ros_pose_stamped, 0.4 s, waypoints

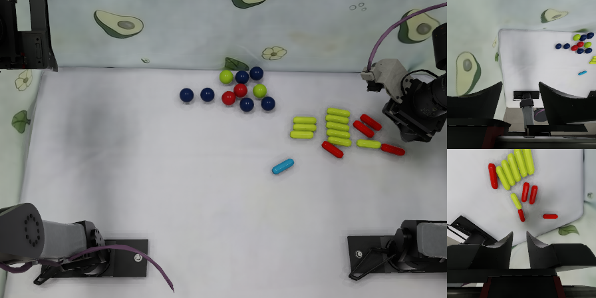R 229 -316 115, 10 18 -98, 84 -55 -2, 31. L 272 355 305, 46 -1 -89, 0 -100 1, 87. Camera -52 54 819, 33 -1 -94, -1 -100 0
right_pose: {position: {x: 0.2290, y: -0.3165, z: 0.1151}, orientation: {x: -0.875, y: -0.473, z: -0.086, w: 0.056}}
right_gripper: {position: 0.0314}
left_pose: {position: {x: 0.2723, y: 0.3550, z: 0.3052}, orientation: {x: 0.971, y: 0.000, z: 0.238, w: 0.007}}
left_gripper: {position: 0.0870}

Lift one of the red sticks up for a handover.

right_pose: {position: {x: 0.2255, y: -0.3283, z: 0.0585}, orientation: {x: -0.805, y: -0.587, z: -0.069, w: 0.049}}
right_gripper: {position: 0.0312}
